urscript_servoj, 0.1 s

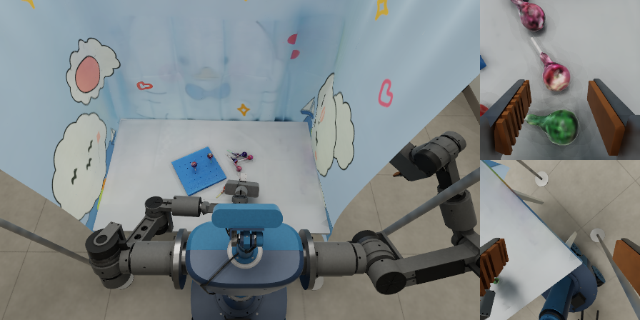R joints 54 19 -100 -70 -121 -100, 300 -494 382, 30 1 -95, -67 -71 -22, 68. L joints 24 108 -76 -29 90 -87, 388 -11 58, 60 -7 -80, -11 -99 0, 37. Camera -174 26 1229, 50 -2 -86, 0 -100 2
servoj([0.9443, 0.3359, -1.7469, -1.2145, -2.1098, -1.7430]) # right
rq_move(0) # right
servoj([0.4196, 1.8827, -1.3283, -0.5075, 1.5650, -1.5189]) # left
rq_move(117) # left

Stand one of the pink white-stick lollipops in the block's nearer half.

servoj([0.4339, 1.8848, -1.3157, -0.4887, 1.5602, -1.5087]) # left
rq_move(118) # left
